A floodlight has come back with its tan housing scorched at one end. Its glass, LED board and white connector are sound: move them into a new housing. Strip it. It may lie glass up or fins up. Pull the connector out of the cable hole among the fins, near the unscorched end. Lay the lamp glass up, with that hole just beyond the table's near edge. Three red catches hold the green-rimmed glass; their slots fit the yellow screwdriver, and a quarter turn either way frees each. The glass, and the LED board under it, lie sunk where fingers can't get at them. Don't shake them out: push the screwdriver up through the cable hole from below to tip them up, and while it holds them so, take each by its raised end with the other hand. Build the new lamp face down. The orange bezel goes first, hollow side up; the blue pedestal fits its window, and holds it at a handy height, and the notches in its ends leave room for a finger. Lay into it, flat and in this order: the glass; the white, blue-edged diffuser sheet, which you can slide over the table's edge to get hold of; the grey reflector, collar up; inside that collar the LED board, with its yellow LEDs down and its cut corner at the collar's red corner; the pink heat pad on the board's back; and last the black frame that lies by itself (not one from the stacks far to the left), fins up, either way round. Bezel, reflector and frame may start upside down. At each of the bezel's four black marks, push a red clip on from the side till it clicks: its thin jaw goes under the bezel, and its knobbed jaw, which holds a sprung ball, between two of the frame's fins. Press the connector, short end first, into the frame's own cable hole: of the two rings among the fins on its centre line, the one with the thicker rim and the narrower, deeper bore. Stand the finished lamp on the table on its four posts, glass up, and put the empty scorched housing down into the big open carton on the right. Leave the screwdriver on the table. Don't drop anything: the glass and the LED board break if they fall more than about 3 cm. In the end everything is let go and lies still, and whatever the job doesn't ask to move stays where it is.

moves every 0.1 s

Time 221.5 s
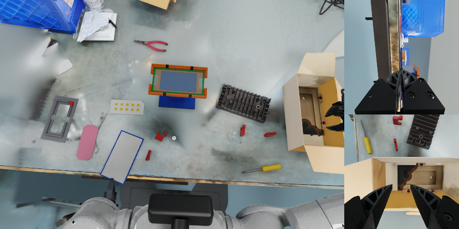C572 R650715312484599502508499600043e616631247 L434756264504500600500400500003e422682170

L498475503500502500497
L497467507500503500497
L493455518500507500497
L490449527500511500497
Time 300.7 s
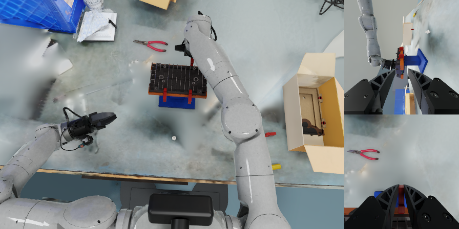C572 R522718387502595530600500492011e547653295 L443717323594500534500600500040e380663242

hold
R500499497
R500499493
R499498492
R498498492
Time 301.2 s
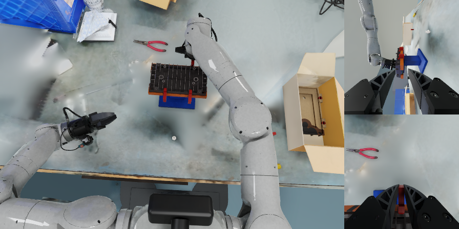C572 R522718385503595530600500491011e552652295 L443717323594500534500600500040e380663242

R498498492
R498498492
R498498493
R498499493
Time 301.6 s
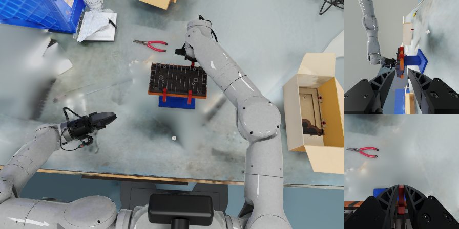C572 R522718382503595531600500491011e557651295 L443717323594500534500600500040e380663242

R497500492
R497500493
R498500494
R499500495
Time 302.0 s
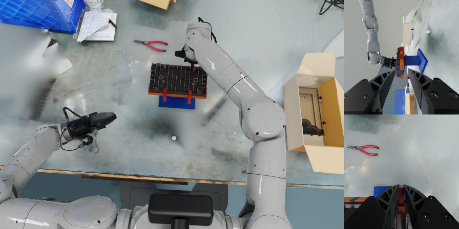C572 R522718380503595530600500491011e560650294 L443717323594500534500600500040e380663242

R499500496
R499499497
R499499498
R499500498
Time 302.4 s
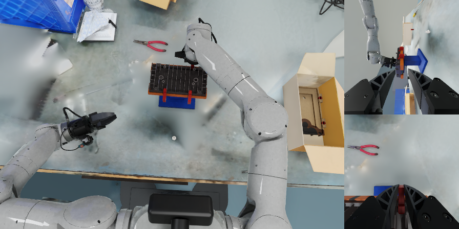C572 R522718380503595531600500491012e561650294 L443717323594500534500600500040e380663242

R498500498
R498500498
R499500498
R499500498
R498500498
R498500499
R498500499
R498500499
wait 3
R499500499
R500500500
R500500500500500500514
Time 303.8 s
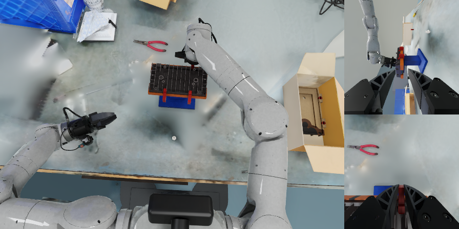C572 R522718379503595530600500491012e561650294 L443717323594500534500600500040e380663242

R499500500500500500509
R500500500500500500506
hold
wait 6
R500492498
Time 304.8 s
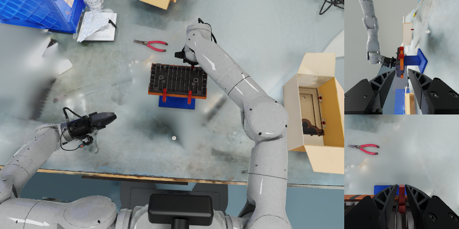C572 R522718379503595530600500491020e562650294 L443717323594500534500600500040e380663242

R500484495
R502475494501501500500
R505473493
R521479495504506498500
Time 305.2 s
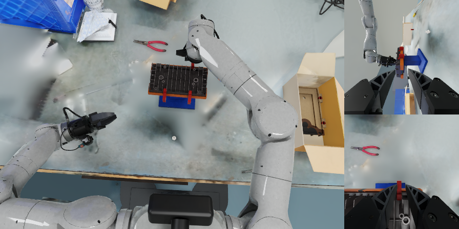C572 R524709376505595531599499488020e567646293 L443717323594500534500600500040e380663242

R536485498506510497500
R553490497507513496500
R564490497508516496500
R570497494508518497500
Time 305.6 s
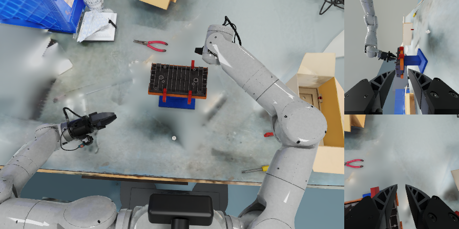C572 R546705375517591539595496468020e582644287 L443717323594500534500600500040e380663242

R571502492508520498500
R570511488506520499500
R568516486506520501500
R566523480505521502500
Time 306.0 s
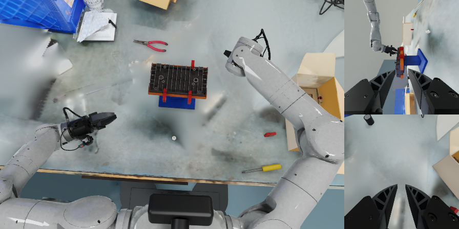C572 R573709370529586541581501441020e598646278 L443717323594500534500600500040e380663242

R563529475503521503500e533506473
R558531469502520503500e530505473
R556531465501520503500
R550532459500520502500
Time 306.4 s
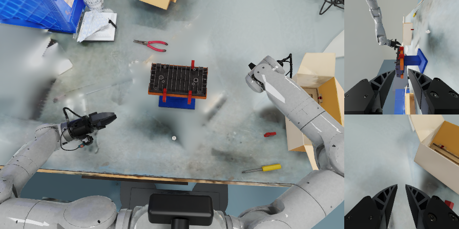C572 R596721356537586535559507420020e609649266 L443717323594500534500600500040e380663242

R545535454499520502500
R535536447498519501500
R530535442497519500500
R517533438497518498500
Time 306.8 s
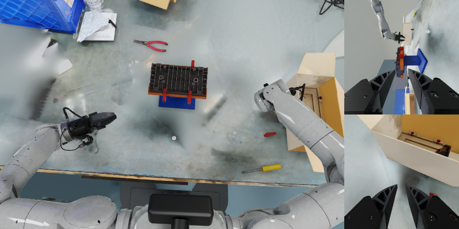C572 R609734335545587521534506406020e617653255 L443717323594500534500600500040e380663242

R510531437497517497500
R500526443496513497500e506499488
R498522449496512497500e503497493
R497513465498508497500
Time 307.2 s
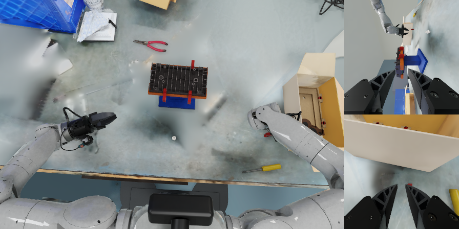C572 R610744314551585508515501401020e619654250 L443717323594500534500600500040e380663242

R498510475499505498500
R498505488
R499503494
hold
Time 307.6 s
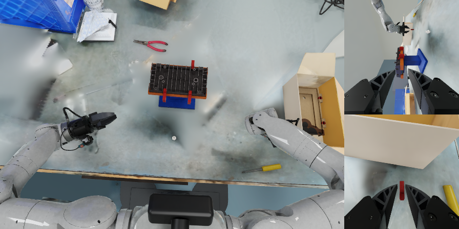C572 R609746309553585506511500401020e619654249 L443717323594500534500600500040e380663242

hold
R504506500
R507512500
R510514499
R509514499
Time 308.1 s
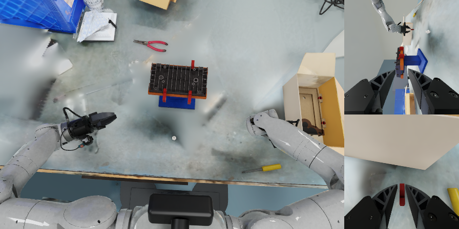C572 R612750310553585507512501401020e619655250 L443717323594500534500600500040e380663242

R507511499
R505508499e498496504
R504507500e498495505
R505505501
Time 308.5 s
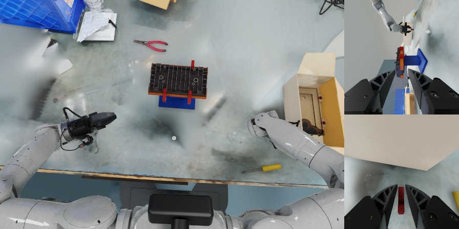C572 R613753309552585506512500401020e619655250 L443717323594500534500600500040e380663242

R503503500499500500480
R501501500499500500480
R500501500500500500489
R500501500500500500489
R500501500500500500489
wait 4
R500494500
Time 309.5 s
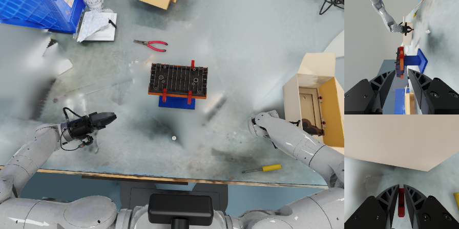C572 R614753309553585506512500401011e619655250 L443717323594500534500600500040e380663242

R500487500
R500474504501498500490
R499466508501497500490
R498463525502489498490
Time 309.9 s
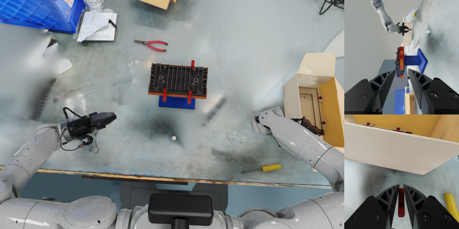C572 R614744311553585508516499401011e620652248 L443717323594500534500600500040e380663242

R497463541502481496490
R493461554503477496490e492479514
R492458561503475495490e490477516
R490459563503476495490
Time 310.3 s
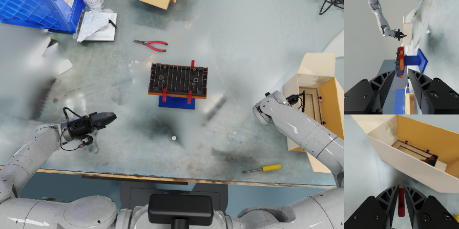C572 R612731329552582525544499410011e618646252 L443717323594500534500600500040e380663242

R486464564503478496490
R480466565503480496490
R476468565503481496490
R470472564503482497490
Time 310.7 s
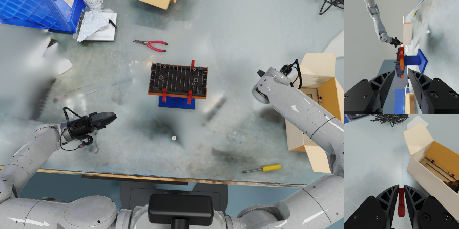C572 R604717358545578544572498430012e609640264 L443717323594500534500600500040e380663242

R467477562502484498490
R461481558501486498490
R456483556501487499490
R448486552500488499490
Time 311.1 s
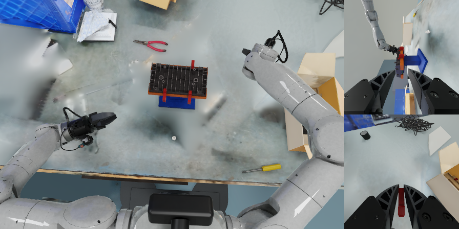C572 R589710381537577553585496447012e595639278 L443717323594500534500600500040e380663242

R445488548500489499490
R438492541500490500490
R436494535499491501490
R431497526498491501490
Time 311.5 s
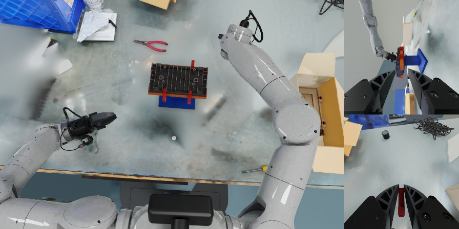C572 R565708398529578556591495460012e575642290 L443717323594500534500600500040e380663242

R429499520499491501490
R427503510498491502490
R427505503497492502490
R427507495497492502490
